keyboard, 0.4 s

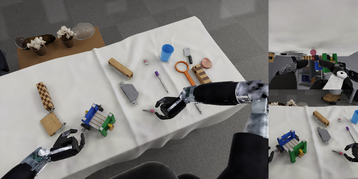R 107 734 268, -87 50 5, -6 0 -100, 23, tips 28 20 143, 16 64 141, 2 26 75, -14 30 76, -32 34 79. L -221 714 160, 43 34 84, 89 3 -46, 20, tips -15 26 140, -5 71 136, 6 33 70, 22 35 69, 39 39 69. Camera 764, 1 89 45, 100 -1 0

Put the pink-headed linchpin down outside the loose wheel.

R> a7 f13 w1 z6 L> z6
